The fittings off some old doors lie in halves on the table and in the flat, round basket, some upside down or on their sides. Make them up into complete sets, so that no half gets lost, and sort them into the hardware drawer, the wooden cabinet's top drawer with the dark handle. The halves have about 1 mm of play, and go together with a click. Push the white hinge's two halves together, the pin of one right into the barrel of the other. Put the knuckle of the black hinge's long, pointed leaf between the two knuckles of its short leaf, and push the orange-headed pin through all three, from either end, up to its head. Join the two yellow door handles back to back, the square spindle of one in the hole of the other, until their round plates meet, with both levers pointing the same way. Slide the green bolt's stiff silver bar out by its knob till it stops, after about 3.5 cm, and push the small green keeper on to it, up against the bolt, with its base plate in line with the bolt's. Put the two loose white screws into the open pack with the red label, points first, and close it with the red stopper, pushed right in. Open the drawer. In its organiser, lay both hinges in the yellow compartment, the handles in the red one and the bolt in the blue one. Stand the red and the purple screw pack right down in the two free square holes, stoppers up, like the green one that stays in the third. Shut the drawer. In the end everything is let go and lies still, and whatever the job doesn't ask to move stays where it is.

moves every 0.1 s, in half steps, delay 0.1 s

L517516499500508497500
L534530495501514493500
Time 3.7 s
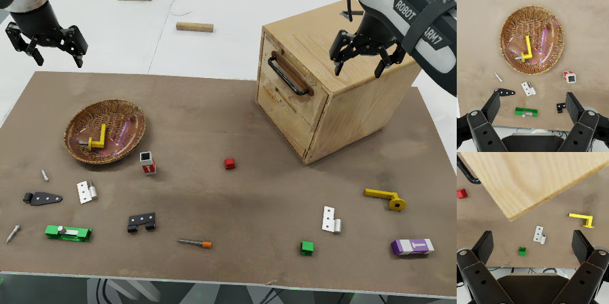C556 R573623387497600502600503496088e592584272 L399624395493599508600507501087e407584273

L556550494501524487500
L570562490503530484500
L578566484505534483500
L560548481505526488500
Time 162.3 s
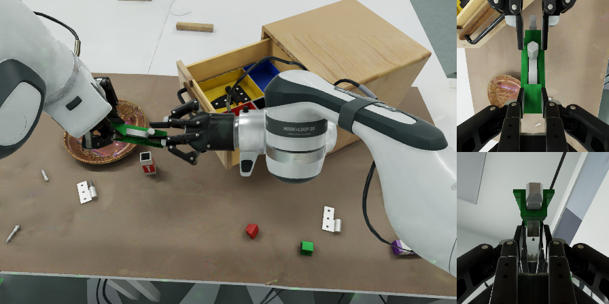C556 R462622346400509505498533406025e590581249 L444621345509594532497532405024e401591215

R586502491492502491500
R594512482491502484500
R595526474489502477500
R597536471487502472500
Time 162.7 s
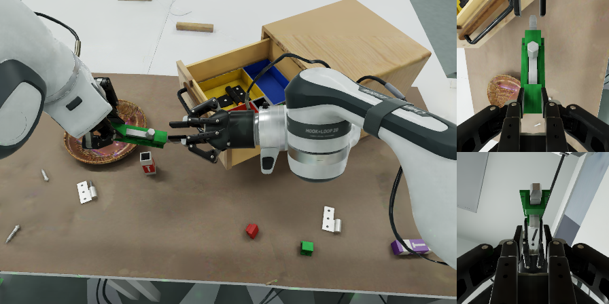C556 R473624345402517505501531405025e595581244 L444622345509594532497532405024e401591215

R599544470484504470500
R597550469485504468500
R594554469485506468500
R593556467485506468506
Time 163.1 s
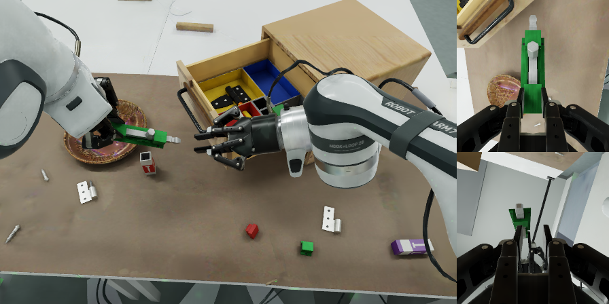C556 R486630342406534504505525403025e600581236 L444622345509594532497532405024e401591215

R590558468485508468506
R589560466485508468506
R586562464485506468500
R584562462487506467500
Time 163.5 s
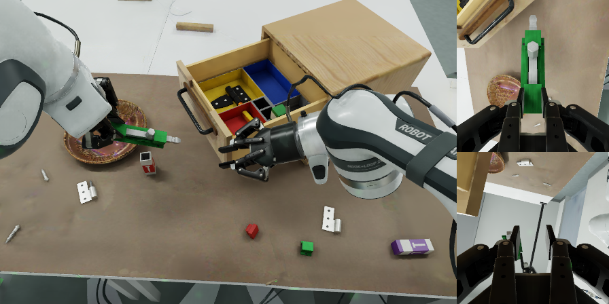C556 R499639338414550504506518402032e603583229 L444622345509594532498532405024e401591215

R583562464487508467500
R581564462487508467500
R579564463487510467500
R579566463488510468500
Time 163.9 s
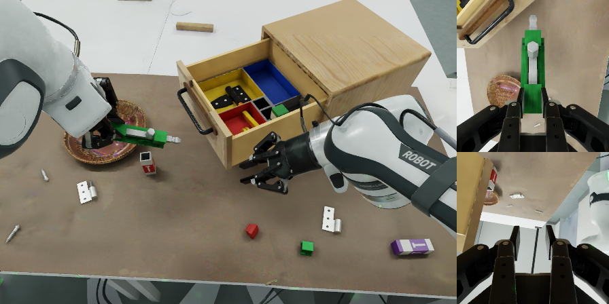C556 R510649334424565504506512401032e603584223 L444622345509594532498532405024e401591215

R579566463489510467506
R579566463489510467506
R577566464489510467506
R576566466489510467500
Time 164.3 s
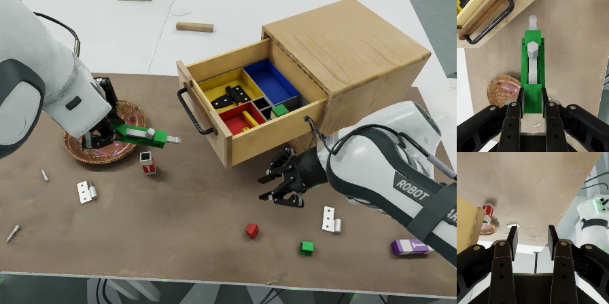C556 R521659330437578503503507400038e602586217 L444622345509594532498532405024e401591215

R576568466489510467500
R575568467491510465500
R573570466492512466500
R572570467492512466500
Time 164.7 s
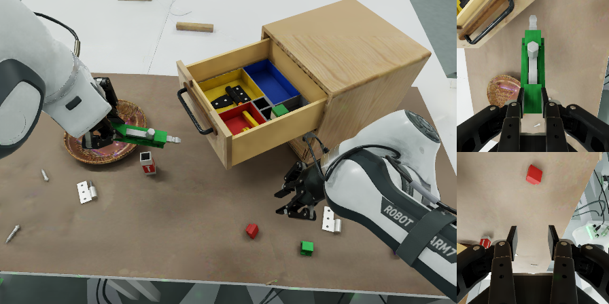C556 R532670326453588502500502400038e600588213 L445622345509594532498532405024e401591215

R570570466492512466500
R570572466494512465500
R569572467494512465500
R568574469495512466500
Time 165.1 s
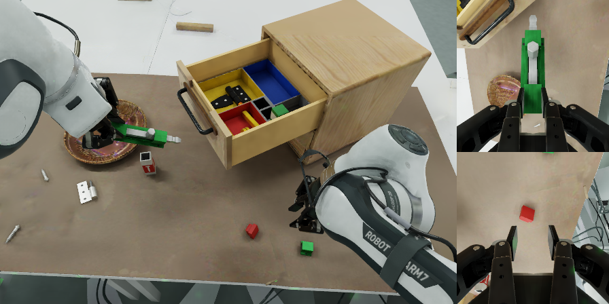C556 R542681322470595501495499400038e596589210 L445622346509594532498532405024e401591215

R564574473495512466500
R555570480497512470500
R546560484500510473500
R536552492500508479500
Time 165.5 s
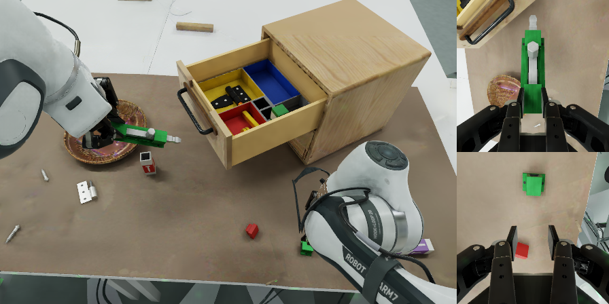C556 R550692318486599499490497401038e592590209 L445622346509594532498532405024e401591215

R530542497502506483500
R523536501502506486500
R517532502502506489500
R512530505501504490500
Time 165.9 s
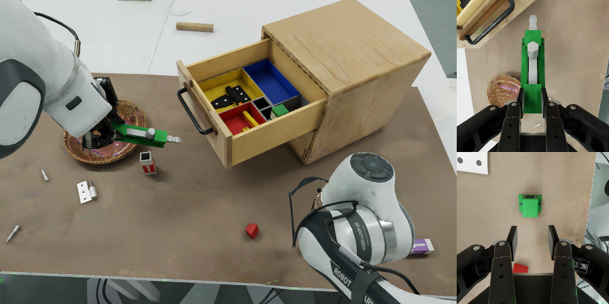C556 R553697316494600499487498401038e590590208 L445622346509594532498532405024e401591215

R510528506501504493500
R507526507501504493500
R507526507500504494500
R507524507500502494500
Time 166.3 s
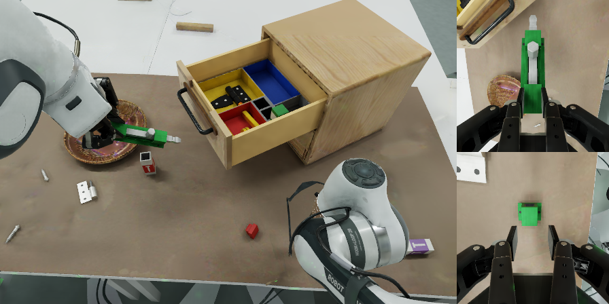C556 R554700316498600500486499401038e589590209 L445622345509594532498532405024e401591215

R506518508e478494515
R503514508e481496512
R502510510
R499508507
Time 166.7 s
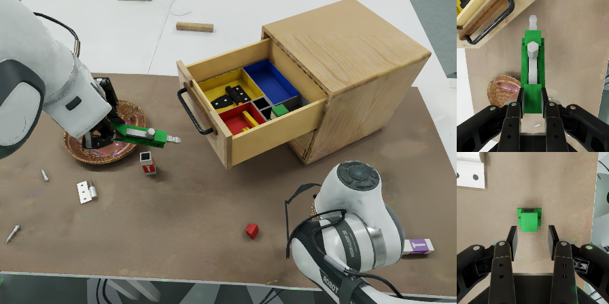C556 R555701316501600499485499401038e587590210 L445622345509594532498532405024e401591215

R496506507
R496506507
R496506507
R496504504
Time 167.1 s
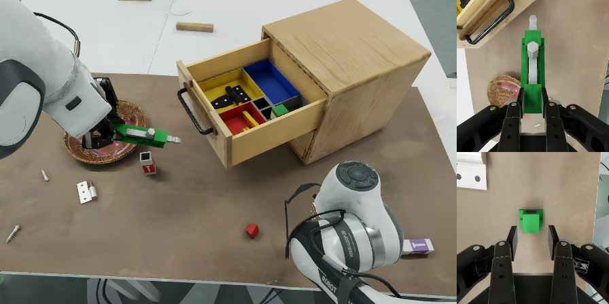C556 R556702316501600500485500401038e587589210 L445622345509594532498532405024e401591215

R496502502
R494500500
R496498502
hold
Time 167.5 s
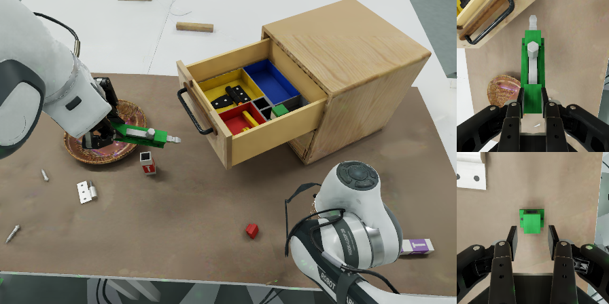C556 R555703316500600499484499401038e586589211 L445622345509594532498532405024e401591215

hold
hold
R499506501
R499516499
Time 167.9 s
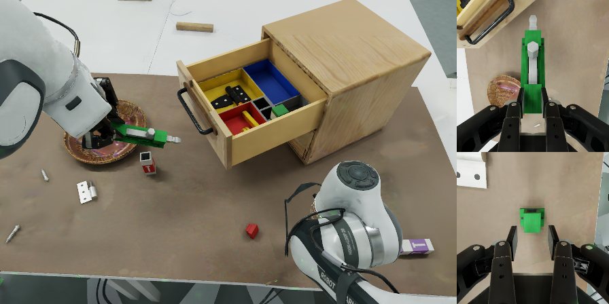C556 R555702317500600500485500401038e586589211 L445622345509594532498532405024e401591215

R499534499
R501550499
R504556496
R507554495
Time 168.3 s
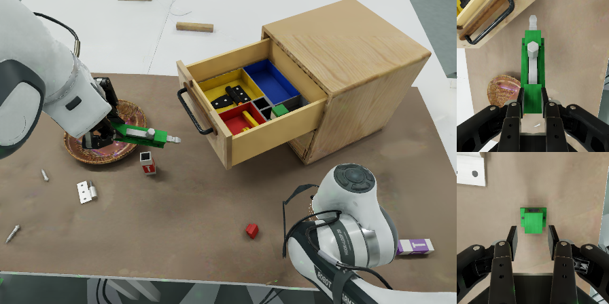C556 R554707317499600500485500401038e585588214 L445622345509594532498532405024e401591215

R505542497
R505530497500502497500
R504520496
R504512496
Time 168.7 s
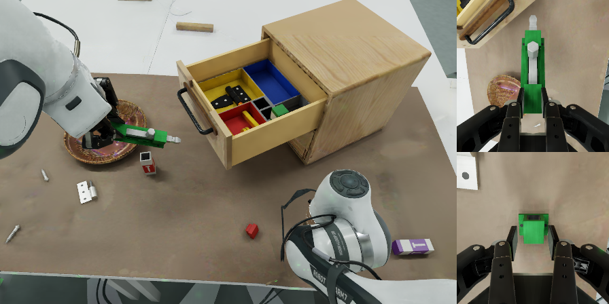C556 R554712317500600499485499401038e585586219 L445622345509594532498532405024e401591215

R504508496501502499494
R505506497501502499494
R507506495501502499495
R507506495
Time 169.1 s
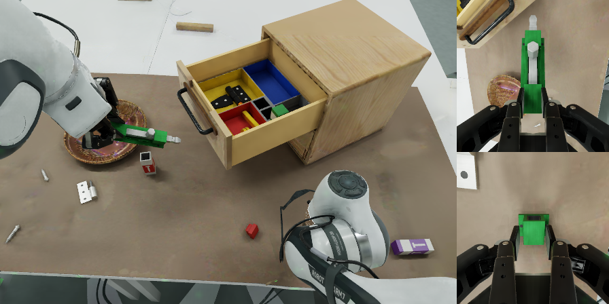C556 R554712317500600499486499401032e584586219 L445622345509594532498532405024e401591215

R505504494
R504502496
hold
hold
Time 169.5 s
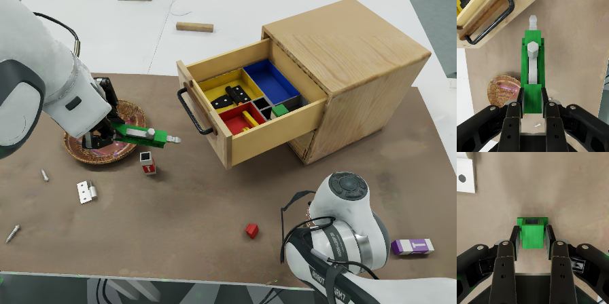C556 R555713317500600499485499401032e584586219 L445622345509594532498532405024e401591215

hold
hold
hold
hold
